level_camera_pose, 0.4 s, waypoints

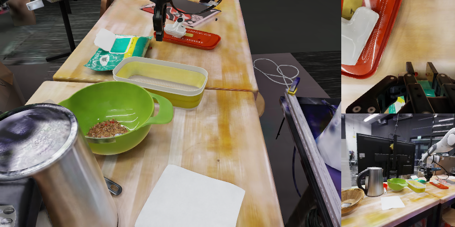R -35 390 855, -4 100 1, -11 0 -99, 24. Camera 439, 0 65 76, 100 0 0
R491597464496600501489500401024

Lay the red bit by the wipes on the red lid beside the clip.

R487595464495600500489499401024
